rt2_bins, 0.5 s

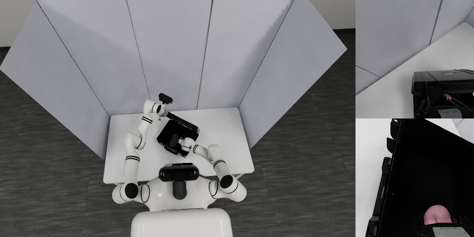R 458 -47 52, 47 7 -88, 82 -41 41, 60. L 536 47 333, 33 -21 -92, -54 -84 0, 22. Camera -132 10 1512, 48 -2 -88, -5 -100 0

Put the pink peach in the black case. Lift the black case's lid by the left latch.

0 98 107 198 128 128 128 0 128 128 128 128 128 128 255
